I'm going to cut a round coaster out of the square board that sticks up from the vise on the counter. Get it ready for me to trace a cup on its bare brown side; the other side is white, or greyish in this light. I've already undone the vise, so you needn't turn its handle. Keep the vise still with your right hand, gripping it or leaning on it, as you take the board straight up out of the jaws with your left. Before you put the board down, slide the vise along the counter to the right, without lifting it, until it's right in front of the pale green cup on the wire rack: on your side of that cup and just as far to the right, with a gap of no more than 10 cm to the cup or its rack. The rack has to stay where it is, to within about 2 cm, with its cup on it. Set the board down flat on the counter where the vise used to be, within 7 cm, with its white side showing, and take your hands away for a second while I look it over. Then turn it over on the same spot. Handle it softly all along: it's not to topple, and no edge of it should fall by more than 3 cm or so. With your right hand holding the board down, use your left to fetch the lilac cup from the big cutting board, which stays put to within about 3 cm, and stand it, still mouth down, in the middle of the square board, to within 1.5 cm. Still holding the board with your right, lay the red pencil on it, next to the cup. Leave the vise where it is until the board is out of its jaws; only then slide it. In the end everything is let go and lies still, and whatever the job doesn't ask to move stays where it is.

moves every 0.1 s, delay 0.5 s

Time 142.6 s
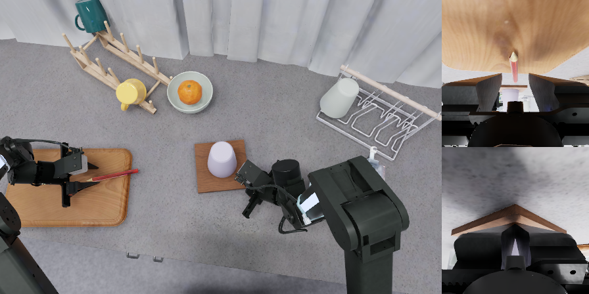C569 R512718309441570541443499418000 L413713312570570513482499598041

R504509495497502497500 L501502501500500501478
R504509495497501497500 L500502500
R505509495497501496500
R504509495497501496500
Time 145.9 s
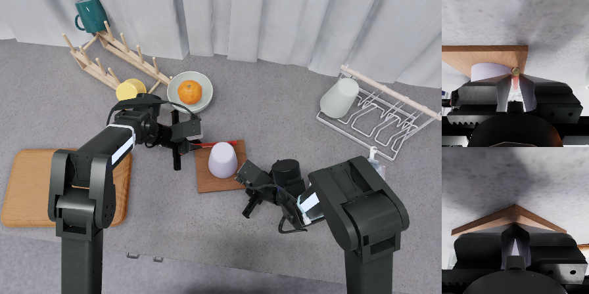C569 R512718309441570541443499418000 L484713333571570505493500600011

R505509495497502497500 L500500503
R504509495497501497500 L500500503
R504509495497501496500 L500499503
R505509495497501496500 L500499503
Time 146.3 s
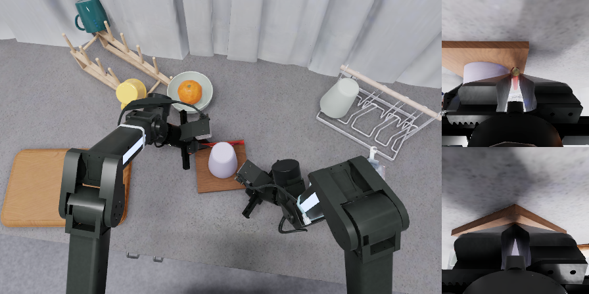C569 R512718309441570541443499418000 L488715334571571505493501600011

R505509495497501496500 L500499502
R505509495497502497500
R505509495497502497500
R504509495497502497500
R504509495497501496500
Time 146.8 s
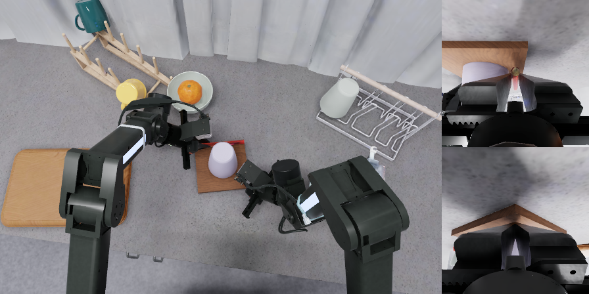C569 R512718309441570541443499418000 L489715335571570505492500600011

R505509495497501496500
R505509495497501496500
R505509495497502497500
R505509494497502497500 L499502500
R505509495497501497500 L499504500
R504509495497501496500 L499508500
R504509495497501496500 L500510500
R505509495496502497500 L500510501
R505509495497502497500 L499509501
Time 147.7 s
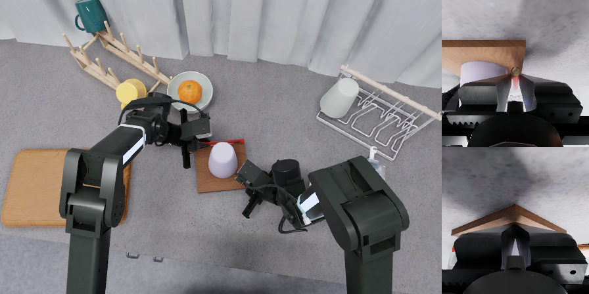C569 R512718309441570541443499418000 L489714335571570506492500600011

R504509495497501496500 L500506501
R504509495497501496500 L499503502
R505509495497501496500 L499502501501500501514
R505509495497502497500 L499502501501500501514
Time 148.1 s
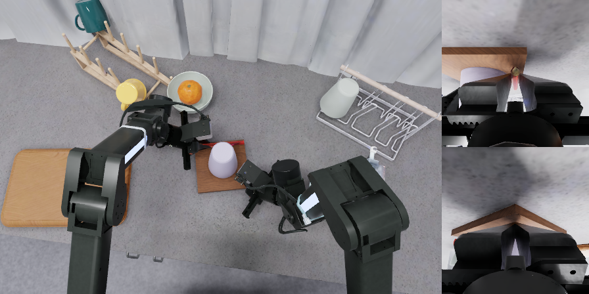C569 R512718309441569541443499418000 L489717335571570505492500600011

R504509495497502497500 L499502501500500501511
R505509495497501496500 L499502499
R505509495497501496500 L499502499
R505509495497501496500 L499502499
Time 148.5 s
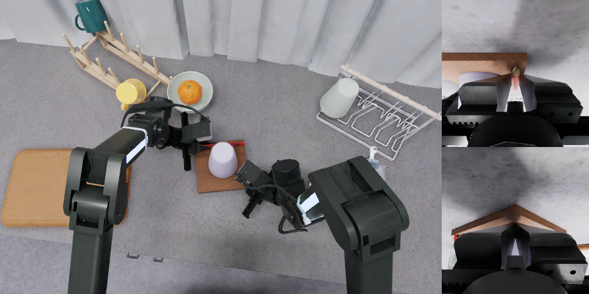C569 R512718309441570541443499418000 L489719335571570505492500600012

R504509495497502497500 L499502499
R505509495496502497500 L498501499
R505509495497501497500 L498499499
R504509495497501496500 L492493498
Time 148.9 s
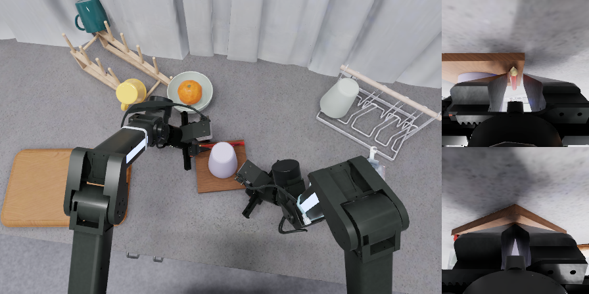C569 R512718309441570541443499418000 L489719335571570506492499600024

R504509495497501496500 L488486498
R505508495497502497500 L478476497
R505507495497502497500 L474467497
R504499497498501497500 L468463494503501498500
R503492498499501498500 L464463491502501498500
R506482499500501499514 L463465487502502497513
R507472503503500501510 L463467486501502497513
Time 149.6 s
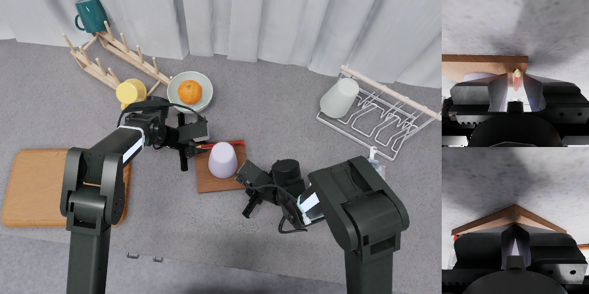C569 R512718309441570541443499418000 L486719334570571504492502600024

R515465504504499502528 L464468485501502497535
R521466499503499502521 L465469485501501497529
R526467495502498501539 L472472487502501497539
R528466494501498501528 L477476490502502497525
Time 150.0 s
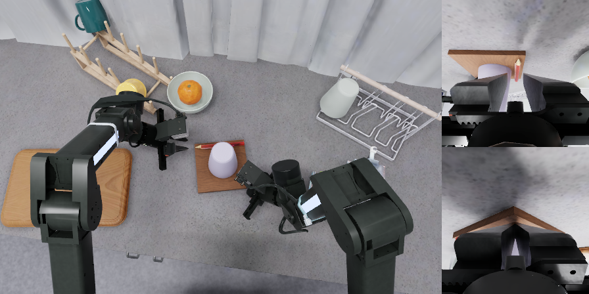C569 R513717307443573539442498419001 L471707331569572506491501600026

R527467493501498501538 L489483494502502497517
R525470493501498501524 L496487497502501497506
R517477494501497501522 L502489501502501497500
R511482496502497502511 L503490501502500497500
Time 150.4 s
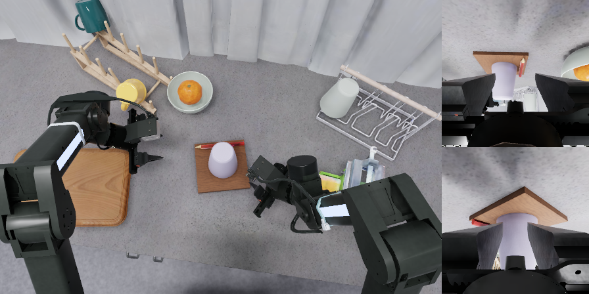C569 R519708307444572541440499420030 L458699327569573505491501600061

R504489499502498502506 L503491502502500497500
R499492501502498502500 L503492502502500497500
R498494502502498501500 L503491503502500497500
R498494503503498501500 L503491503502500497500
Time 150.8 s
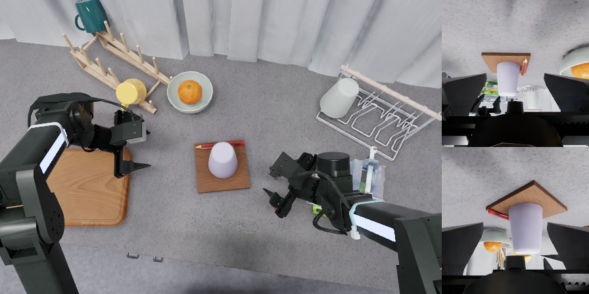C569 R531696305444572542440499420081 L451695324569572505492501600089

R497493504503498501500 L502493502502500498500
R497492504503499502500 L501495501
R498494504503499502500 L501498501
R499496503
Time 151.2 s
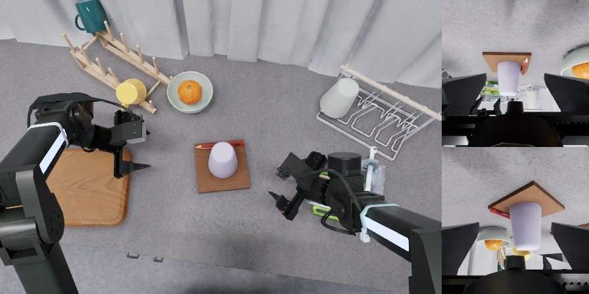C569 R534694303444572540440498420089 L451694323569572504492502600089

R500498501
R500500501
hold
hold
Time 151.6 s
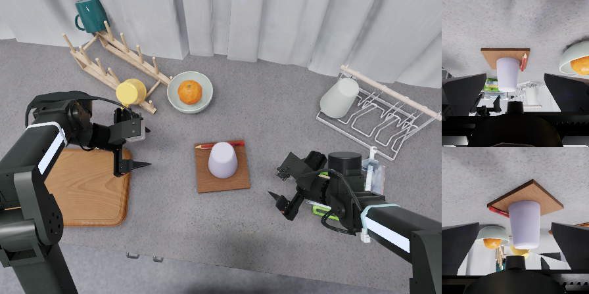C569 R533693304443571541441499419089 L452692324570571506492500600089

hold
hold
hold
hold
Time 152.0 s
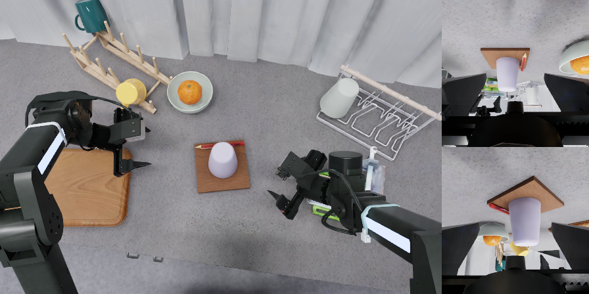C569 R533692304442570541442500419089 L452692324571571506492500600089

hold
hold
hold
hold
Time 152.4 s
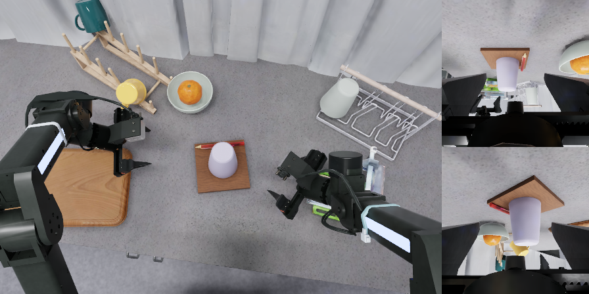C569 R533692304442570541442500419089 L452692324571571506492500600089

hold
hold
hold
hold
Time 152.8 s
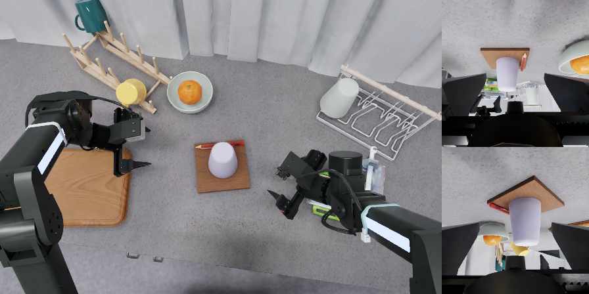C569 R533693304442570541442500419089 L452692324571571506492500600089

done
